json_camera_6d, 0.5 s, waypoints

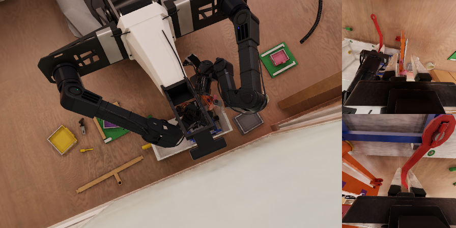R 67 -31 1459, -9 -9 99, -92 38 -5, 14. L 136 -148 1335, 0 15 99, 83 -55 8, 31. Camera 1494, 0 -15 -99
{"right": {"position": [0.067, -0.031, 1.459], "rotation": [0.371, 0.922, 0.115, -0.925, 0.378, -0.047], "gripper": 0.014}, "left": {"position": [0.136, -0.148, 1.335], "rotation": [-0.560, -0.819, 0.126, 0.829, -0.554, 0.081], "gripper": 0.031}}

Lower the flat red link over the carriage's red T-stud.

{"right": {"position": [0.066, -0.031, 1.460], "rotation": [0.371, 0.922, 0.115, -0.925, 0.378, -0.047], "gripper": 0.000}, "left": {"position": [0.136, -0.138, 1.377], "rotation": [-0.569, -0.812, 0.131, 0.822, -0.562, 0.086], "gripper": 0.031}}
